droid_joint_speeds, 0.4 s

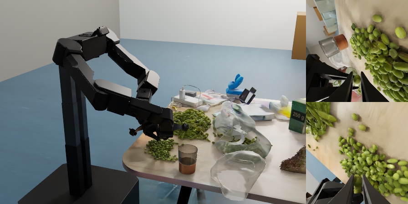R joints -67 33 90 -56 -112 7 70, 511 -189 68, -19 50 -84, 28 -80 -54, 14. L joints 52 1 -90 72 -33 -22 -38, 474 -196 62, 72 -51 -47, -18 51 -84, 13. Camera 975 -1676 818, -31 89 -34, 94 33 0

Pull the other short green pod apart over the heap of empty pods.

[-0.01, -0.05, 0.00, 0.11, 0.00, 0.06, 0.02, 0.88, -0.02, 0.01, 0.01, 0.05, 0.01, -0.03, -0.05, 0.88]
